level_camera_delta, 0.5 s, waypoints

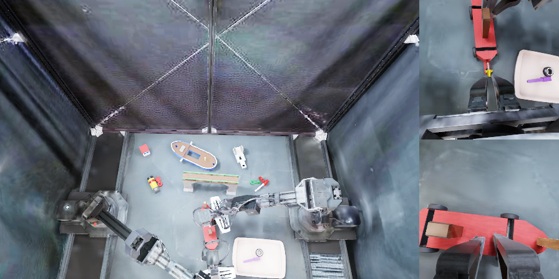R 17 1208 195, -48 87 -15, -30 0 95, 10. L 38 1220 36, 1 80 60, 98 -11 14, 9. Camera 1251, 1 90 44, 100 -1 0

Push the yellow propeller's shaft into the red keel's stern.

R497503503500500500499 L498505504501500499491
